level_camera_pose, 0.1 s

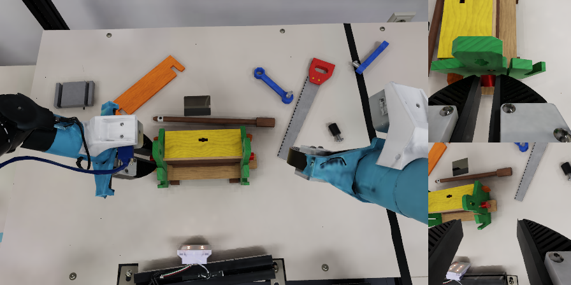R 151 410 125, -29 84 46, 94 33 -3, 60. L -124 556 169, 60 80 4, 6 1 -100, 16. Camera 619, 0 94 34, 100 0 0
R538603281471584546594533497060 L469639292560580504506501400016

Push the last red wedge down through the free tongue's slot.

L469645292557582503506500400000
